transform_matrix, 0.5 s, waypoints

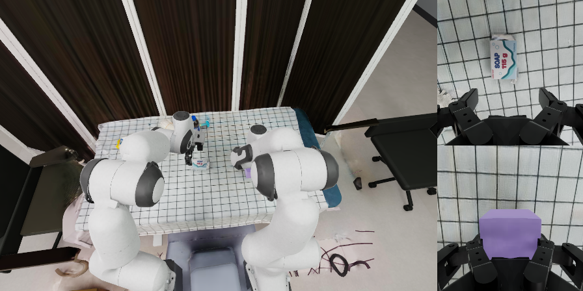R 463 -264 70, -1 -1 -100, -100 -3 1, 61. L 539 56 117, 0 0 -100, -99 15 0, 85. Camera -135 -48 1167, 57 -4 -82, -10 -99 -2
right matrix: 0.028 -1.000 -0.012 0.463 -1.000 -0.028 -0.007 -0.264 0.006 0.012 -1.000 0.070; gripper: 0.061
left matrix: -0.146 -0.989 -0.005 0.539 -0.989 0.146 -0.005 0.056 0.005 0.004 -1.000 0.117; gripper: 0.085

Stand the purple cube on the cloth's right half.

right matrix: 0.030 -1.000 -0.008 0.463 -1.000 -0.030 -0.008 -0.264 0.008 0.008 -1.000 0.049; gripper: 0.021
left matrix: -0.144 -0.990 -0.005 0.544 -0.990 0.144 -0.001 0.030 0.002 0.004 -1.000 0.103
